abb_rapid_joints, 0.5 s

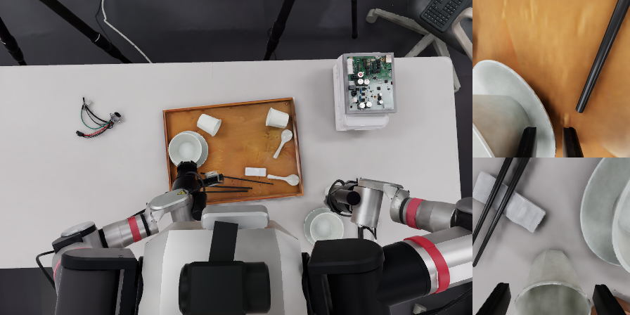R joints -29 -84 83 -114 -27 35 133, 104 -366 61, 0 0 -100, -54 84 0, 79. L joints -16 33 -65 -102 -25 63 94, 203 140 25, 51 2 -86, -86 -4 -51, 21. Camera 187 -27 1106, 5 0 -100, -2 -100 0
T_ROB_R: MoveAbsJ [-29.0,-84.2,83.0,-113.7,-26.8,34.8,132.7], vmax, fine, tool0;
T_ROB_R: g_MoveTo 78.8;
T_ROB_L: MoveAbsJ [-16.3,33.1,-65.1,-101.9,-24.6,63.5,93.7], vmax, fine, tool0;
T_ROB_L: g_MoveTo 21.1;

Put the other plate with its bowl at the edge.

T_ROB_R: g_MoveTo 79.5;
T_ROB_L: MoveAbsJ [-16.3,33.2,-65.0,-101.9,-24.3,62.9,93.6], vmax, fine, tool0;
T_ROB_L: g_MoveTo 0.0;
